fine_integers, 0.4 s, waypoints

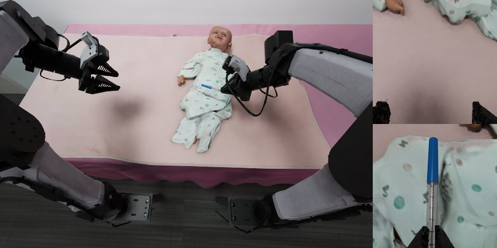R 389 -112 125, 21 67 -72, 93 -36 -6, 7. L 367 251 189, 20 -68 -71, -95 -31 3, 59. Camera 56 6 561, 41 3 -91, 4 -100 -1
38895,-11163,12500,-21095,-14099,-8027,709,36739,25122,18921,20598,-14764,8253,5874

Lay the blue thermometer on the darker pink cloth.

39318,-25629,13156,-24765,-9518,-10362,68,36016,25330,20162,20802,-14934,8249,5964
